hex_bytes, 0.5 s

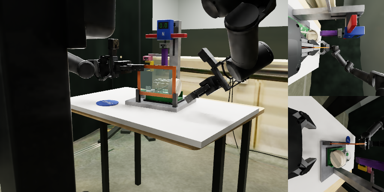R 179 216 954, -68 61 41, 52 0 85, 99. L -11 106 1072, 85 -2 -52, -52 -1 -85, 4. Camera 276, 0 21 98, 100 0 0

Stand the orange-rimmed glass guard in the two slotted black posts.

80080080080080080014770F7F47FA7E87F77F8FFF
